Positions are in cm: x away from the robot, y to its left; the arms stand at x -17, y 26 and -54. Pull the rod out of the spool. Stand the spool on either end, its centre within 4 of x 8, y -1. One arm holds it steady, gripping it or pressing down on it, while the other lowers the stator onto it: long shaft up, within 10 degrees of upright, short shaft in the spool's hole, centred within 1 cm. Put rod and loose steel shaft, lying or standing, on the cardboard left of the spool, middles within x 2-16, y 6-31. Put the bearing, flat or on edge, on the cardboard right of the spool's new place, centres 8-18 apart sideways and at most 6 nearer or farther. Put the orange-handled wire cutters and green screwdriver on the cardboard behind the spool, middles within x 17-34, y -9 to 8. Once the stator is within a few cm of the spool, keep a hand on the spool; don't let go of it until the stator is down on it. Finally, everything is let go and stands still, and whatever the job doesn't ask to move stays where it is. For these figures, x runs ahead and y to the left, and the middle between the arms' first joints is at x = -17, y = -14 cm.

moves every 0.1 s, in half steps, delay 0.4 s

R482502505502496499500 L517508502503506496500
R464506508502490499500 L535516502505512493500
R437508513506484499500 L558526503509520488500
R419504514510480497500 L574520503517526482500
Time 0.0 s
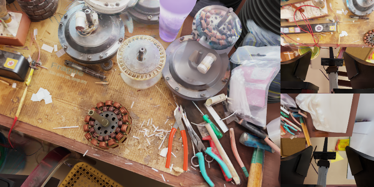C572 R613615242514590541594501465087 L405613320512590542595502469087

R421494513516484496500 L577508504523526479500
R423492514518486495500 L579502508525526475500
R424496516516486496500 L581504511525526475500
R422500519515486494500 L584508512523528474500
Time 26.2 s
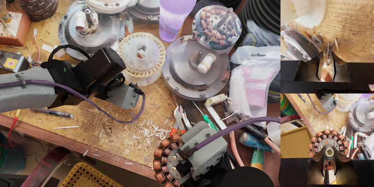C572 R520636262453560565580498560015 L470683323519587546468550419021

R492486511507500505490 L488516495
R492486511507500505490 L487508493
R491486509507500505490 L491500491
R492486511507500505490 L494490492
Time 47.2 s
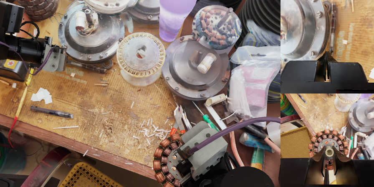C572 R520636262452560565580498560015 L448683334574566513482539410000

R492484511507500505490 L479490486504482520500
R492486511507500505490 L478490485504482520500
R492484511507500505490 L479490486504482520500
R492484511507500505490 L478490489504482520500
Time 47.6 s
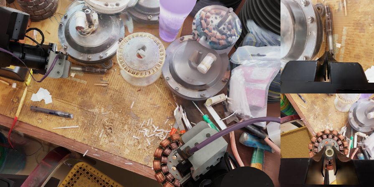C572 R520636262452560565580498560015 L449684330572569514481537409000

R491486509507500505490 L478488496504484516500
R492484511507500505490 L477488499504488512500
R492486511507500505490 L475480509503490510500
R492486511506500506490 L476472515505490509500
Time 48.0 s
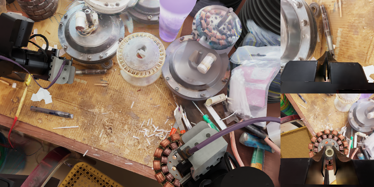C572 R520636262452560565580498560015 L449684327567573516483536408000

R491486509506500506490 L470456516505490509500
R491486509507500505490 L465440519505492509500
R491484509507500505490 L465430512498486505515
R492484511507500505490 L467424506493478504515
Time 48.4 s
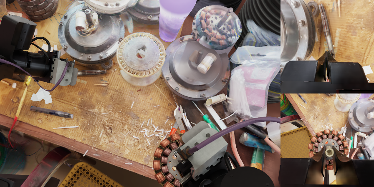C572 R520636262452560565580498560015 L449685326564575518484536408000

R492486511507500505490 L474436498490480503526
R492486511507500505490 L478448493490480503515
R492486511507500505490 L481458494491482505509
R492484511507500505490 L485460497493482504500
